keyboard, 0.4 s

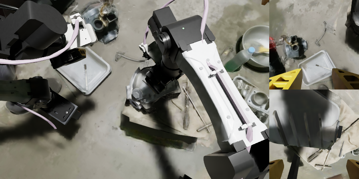R 103 556 197, 6 100 1, 78 -5 63, 79. L -154 464 262, 39 79 48, 35 36 -87, 36. Camera 1064, 0 96 27, 100 0 0

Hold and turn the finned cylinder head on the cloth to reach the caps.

R> a12 f6 w8 k1 q2 j1 x1 L> x1
